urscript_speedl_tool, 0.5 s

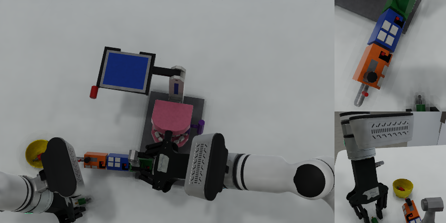R -49 910 220, -81 54 21, 21 -6 98, 16. L -179 1014 164, 29 95 9, 34 -2 -94, 21. Camera 1029, 0 94 33, 100 0 0

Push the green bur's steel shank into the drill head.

speedl(in_tool([0.000, 0.000, 0.000, 0.00, 0.00, 0.00]), a=5) # right
rq_move(255) # right
speedl(in_tool([0.000, -0.002, 0.002, 0.02, -0.26, 0.03]), a=5) # left
rq_move(170) # left
